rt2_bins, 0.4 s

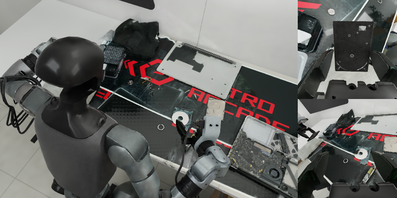R 210 -234 155, 66 68 -31, 58 -73 -36, 82. L 247 189 92, 12 -67 -74, -83 -48 29, 70. Camera -205 -305 864, 50 26 -82, 47 -88 0

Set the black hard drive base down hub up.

0 131 135 127 140 125 135 0 130 112 134 110 129 125 72
